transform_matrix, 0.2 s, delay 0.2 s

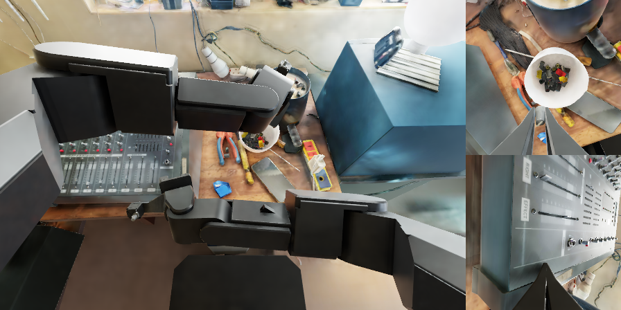R 429 173 114, 72 36 -59, 61 9 79, 0. L 580 -39 199, 43 3 -90, -44 -86 -24, 11. Base. Camera 220 24 611, 50 0 -87, 0 -100 0
right matrix: -0.337 0.607 0.719 0.429 0.929 0.089 0.360 0.173 0.155 0.789 -0.594 0.114; gripper: 0.000
left matrix: 0.785 -0.444 0.432 0.580 -0.504 -0.863 0.030 -0.039 0.360 -0.241 -0.901 0.199; gripper: 0.011
base: 0.000 0.000 0.000

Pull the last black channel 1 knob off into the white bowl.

right matrix: -0.337 0.620 0.709 0.425 0.931 0.105 0.350 0.170 0.143 0.777 -0.613 0.105
left matrix: 0.767 -0.458 0.449 0.596 -0.528 -0.848 0.038 -0.052 0.364 -0.267 -0.892 0.143; gripper: 0.000
